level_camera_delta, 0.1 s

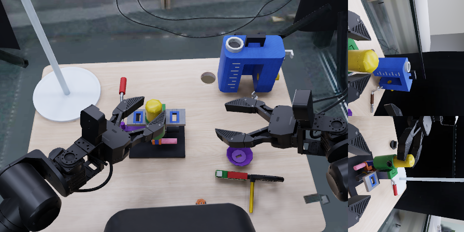R 118 720 446, -87 34 34, 37 0 93, 73. L -53 707 470, 58 26 77, 80 1 -60, 61. Camera 906, 0 84 54, 100 0 0

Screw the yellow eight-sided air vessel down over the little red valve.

R500500500500500500501 L504498494500475498501
